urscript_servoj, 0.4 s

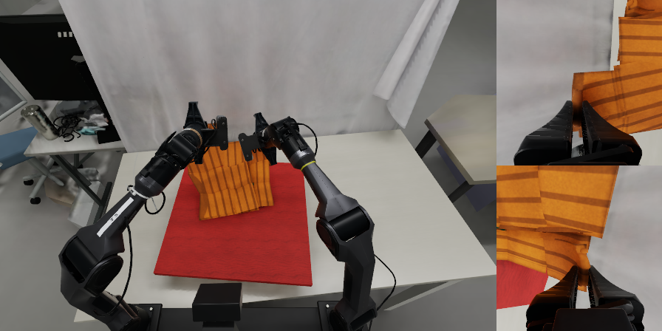R joints 27 112 -116 -2 59 -85, 476 -74 295, 59 24 -77, 72 28 64, 12. L joints -39 99 -108 37 57 46, 434 89 402, 86 -4 -50, -50 1 -86, 11. Camera -100 -50 889, 63 1 -78, -1 -100 -3
servoj([0.4640, 1.9539, -2.0221, -0.0422, 1.0313, -1.4804]) # right
rq_move(225) # right
servoj([-0.6761, 1.7214, -1.8807, 0.6383, 0.9921, 0.8098]) # left
rq_move(227) # left

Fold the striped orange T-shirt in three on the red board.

servoj([0.5261, 1.8861, -2.1317, -0.3157, 0.9709, -1.1727]) # right
rq_move(255) # right
servoj([-0.5523, 1.7575, -2.0461, 0.4495, 0.7313, 1.2228]) # left
rq_move(255) # left
